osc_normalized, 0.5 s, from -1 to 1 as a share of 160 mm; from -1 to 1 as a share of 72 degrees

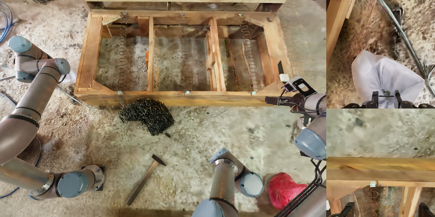R 371 -490 412, 45 2 -89, 0 100 2, 88. L 649 652 166, 17 7 -98, -39 92 0, 25. Camera 137 4 1044, 28 -1 -96, 0 -100 1

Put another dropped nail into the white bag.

[0.000, 0.000, 0.000, 0.000, 0.000, 0.000, -1.00, 0.082, 0.036, -0.467, 0.000, 0.000, 0.000, 0.99]
